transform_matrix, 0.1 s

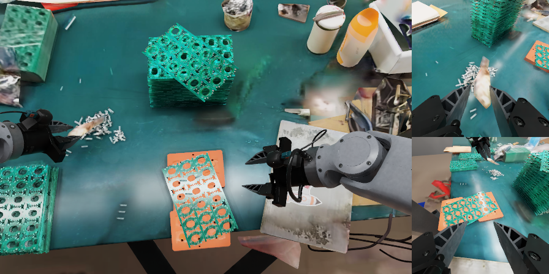R 342 -104 119, 5 73 -68, 100 -7 0, 50. L 406 316 82, 51 -40 -76, -62 -78 0, 33. Camera 101 -39 858, 40 5 -92, 12 -99 0
right matrix: 0.044 0.998 0.054 0.342 0.679 -0.069 0.731 -0.104 0.733 0.005 -0.680 0.119; gripper: 0.050
left matrix: 0.595 -0.622 0.509 0.406 -0.476 -0.783 -0.400 0.316 0.647 -0.004 -0.762 0.082; gripper: 0.033

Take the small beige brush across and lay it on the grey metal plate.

right matrix: 0.045 0.998 0.050 0.343 0.679 -0.067 0.731 -0.084 0.733 0.001 -0.680 0.117
left matrix: 0.528 -0.718 0.454 0.380 -0.549 -0.696 -0.462 0.293 0.648 -0.005 -0.762 0.085; gripper: 0.015
